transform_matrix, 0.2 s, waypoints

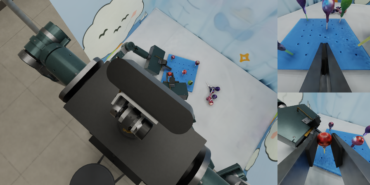R 347 50 103, 71 59 -39, 65 -76 2, 24. L 405 86 31, 33 -78 -53, -92 -39 0, 0. Camera -12 -26 1006, 18 16 -97, 65 -76 0
right matrix: 0.290 0.646 0.706 0.347 0.269 -0.763 0.588 0.050 0.919 0.019 -0.395 0.103; gripper: 0.024
left matrix: 0.212 -0.919 0.333 0.405 -0.485 -0.395 -0.780 0.086 0.848 0.004 -0.529 0.031; gripper: 0.000

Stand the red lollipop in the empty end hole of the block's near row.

right matrix: 0.290 0.645 0.707 0.347 0.269 -0.764 0.587 0.051 0.919 0.020 -0.395 0.097; gripper: 0.017
left matrix: 0.212 -0.919 0.333 0.405 -0.485 -0.395 -0.780 0.086 0.848 0.004 -0.530 0.031
